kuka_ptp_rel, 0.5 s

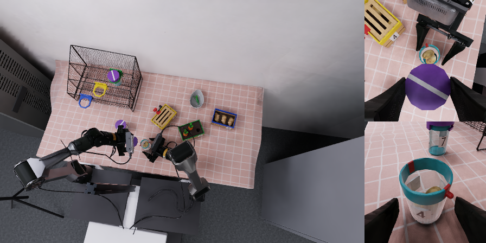R joints 38 116 -19 -32 -64 -4, 189 1 27, 25 83 -50, 96 -29 0, 76. L joints -43 72 -45 -20 43 47, 178 68 153, 17 -40 -90, -97 -23 -8, 59. Camera -6 -209 1212, 29 4 -96, 14 -99 1

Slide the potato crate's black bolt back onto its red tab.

R: PTP_REL {A1 1.19, A2 1.44, A3 -1.43, A4 1.17, A5 -0.04, A6 0.06}
R: GRIP(76.4)
L: GRIP(17.4)
